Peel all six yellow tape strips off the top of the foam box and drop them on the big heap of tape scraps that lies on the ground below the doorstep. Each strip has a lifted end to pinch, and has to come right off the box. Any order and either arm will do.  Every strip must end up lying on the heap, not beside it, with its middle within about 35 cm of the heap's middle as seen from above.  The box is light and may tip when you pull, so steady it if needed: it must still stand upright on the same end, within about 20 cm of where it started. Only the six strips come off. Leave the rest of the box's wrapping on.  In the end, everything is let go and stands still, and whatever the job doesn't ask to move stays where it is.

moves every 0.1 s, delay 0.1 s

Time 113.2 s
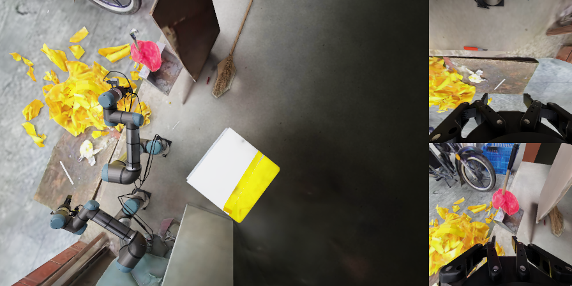C587 R360845356500588548600502497043 L245875158456589513468498405088

R618460465498523498500
R615459459499525498500
R613459454499527498500
R610458447500529498500
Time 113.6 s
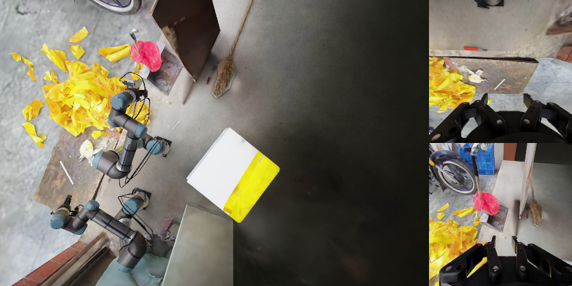C587 R386837350508589546598501481043 L245875158456589513468498405088

R608458442501531497500
R604457436501533497500
R601457431502535496500
R596457425502536496500
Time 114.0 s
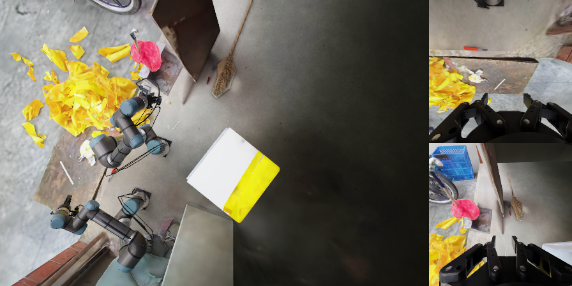C587 R416825336523588542589499454043 L245875158456589513468498405088

R593457421503537496500
R589458416504538496500
R586458412504538496500
R582461407505539495500
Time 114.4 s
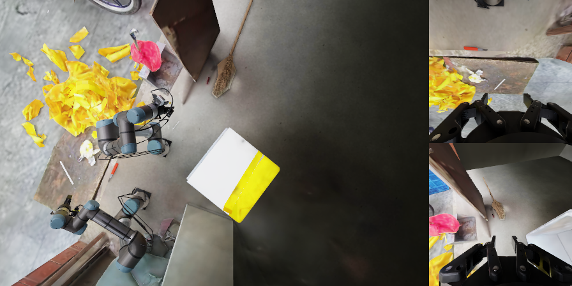C587 R437816321536586535574497432043 L245875158456589513468498405088

R578463403505539495500
R573467397506539494500
R570470394507539493500
R564475389508537493500
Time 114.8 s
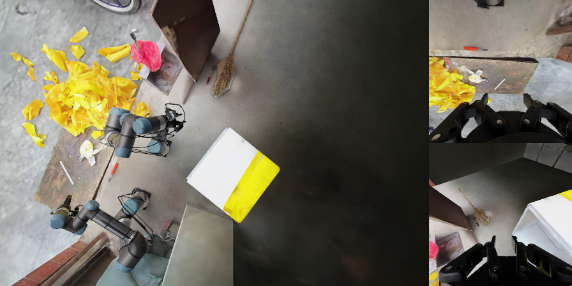C587 R459806296550583524544499410043 L245875158456589513468498405088

R560479386509536492500
R554483382509535491500
R549487379510534491500
R543493376510532490500
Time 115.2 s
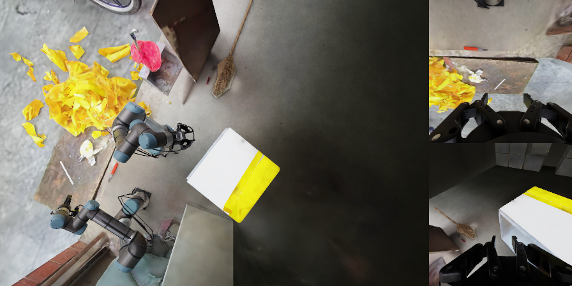C587 R473801273560579514519503402043 L245875158456589513468498405088

R538498374511530490500
R532503373511528490500
R527506372512527489500
R524508372512526489500
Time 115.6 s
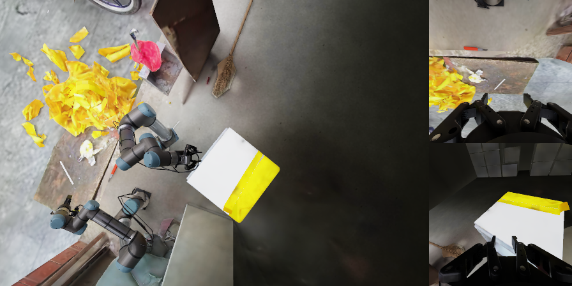C587 R485799240569572502491512401043 L245875158456589513468498405088

R522510371512526489500
R521511372512526489500
R520512373512525489500
R518512383511523489500
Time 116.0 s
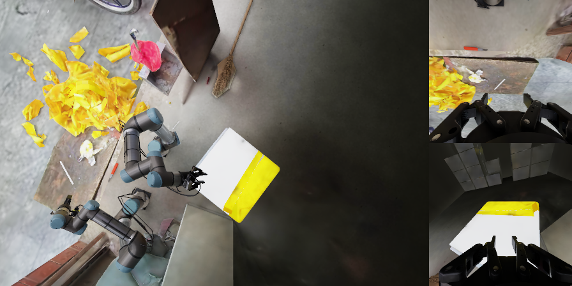C587 R492801209575566493471524407043 L245875158456589513468498405088

R516511393510521490500
R512509415508517492500
R509507433506513494500
R506505456504509496500
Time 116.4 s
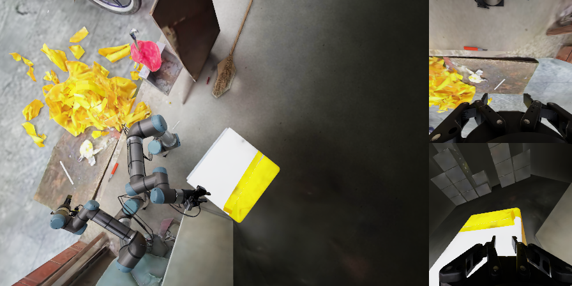C587 R496804183578561485458534416043 L245875158456589513468498405088

R504504474502505498500
R502502486501503499500
R501502493
R500501497
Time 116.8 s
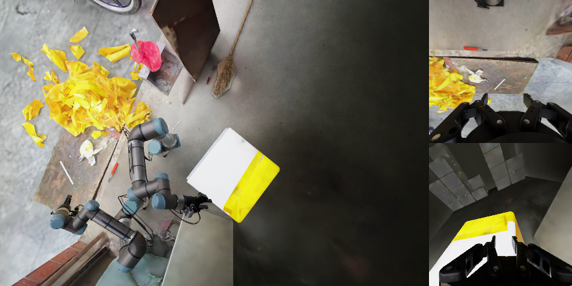C587 R497804175579559482454537419043 L245875158456589513468498405088

R499501498
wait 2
R506504497
R512507495
R526513491
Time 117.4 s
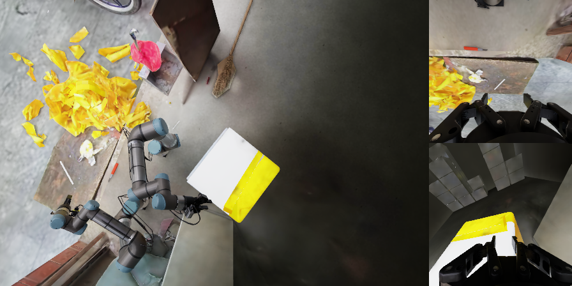C587 R498805174579559482454537420043 L245875158456589513468498405088

R539519487
R549524484
R557528481
R556529482
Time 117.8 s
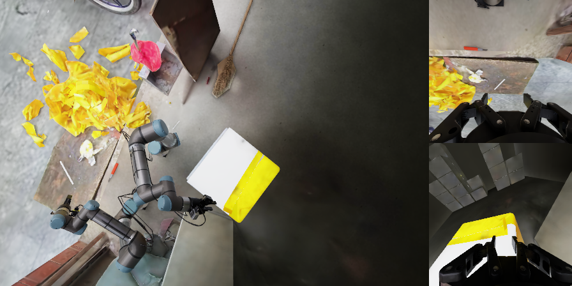C587 R505809171579559482453537420043 L245875158456589513468498405088

R553528484
R549528486
R546528488
R538525490
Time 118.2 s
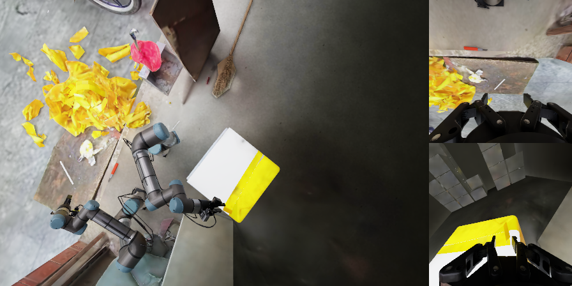C587 R518815167579559482453537420043 L245875158456589513468498405088

R532522492
R522516495501500500460
R514510497501500500460
R508506499501500500460
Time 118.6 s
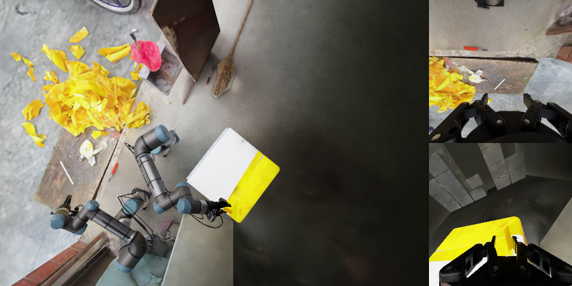C587 R526820165579559482453537420043 L245875158456589513468498405088

R504503500
R502502500500500500470
R501501501500500500484
R500500501500500500495
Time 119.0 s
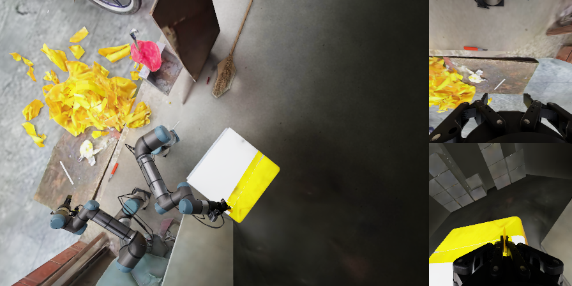C587 R528821165579559482453538420005 L245875158456589513468498405088

R500501501500500500495
R500501500500500500495
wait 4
R502496508499499499495
R503491515498499499495
R508482531495498498495
R511472544493497497495
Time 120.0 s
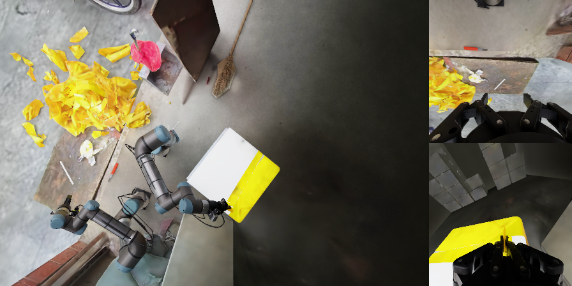C587 R528821166579559482454537420005 L245875158456589513468498405088

R515464558491497496495
R517458568490496495495
R519454575489496494495
R519452578488496494495
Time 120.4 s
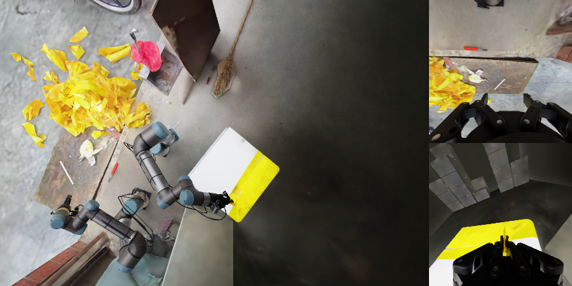C587 R532814179581555480457533416005 L245875158456589513468498405088

R519451580488495494495
R519450581487495494495
R519449581487495494495
R520449582487495494495
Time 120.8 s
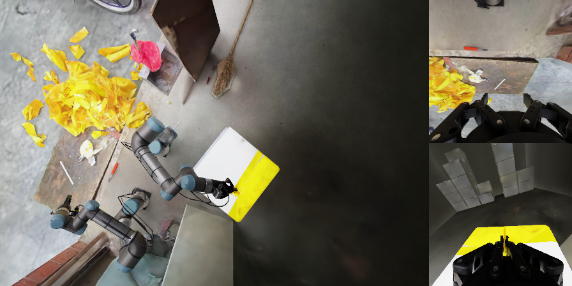C587 R536803197584549478462526411005 L245875158456589513468498405088

R520448582487495493495
R520448582488496493495
R519449581488495494495
R518450581488495494495
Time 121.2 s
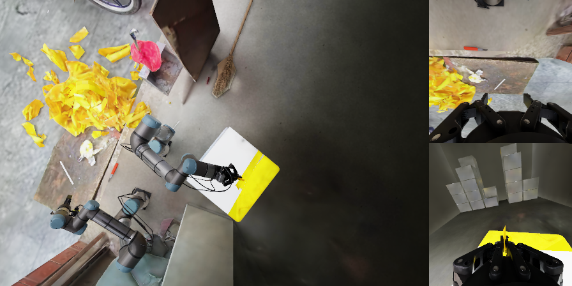C587 R541791217588542477467518408005 L245875158456589513468498405088

R512451583488494494495
R508452584489493495495
R499454585489492495495
R492456586490491496495
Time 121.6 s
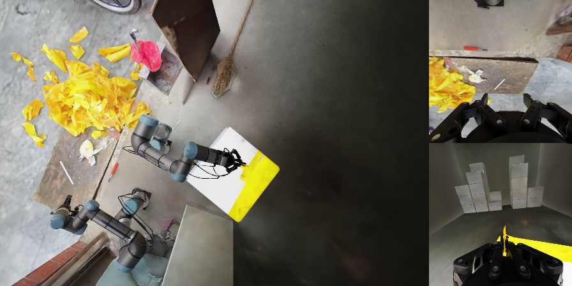C587 R545779237591536477472511405005 L245875158456589513468498405088

R481461585491489497495
R472464584492488498495
R460470581493486500495
R450472578494485501495
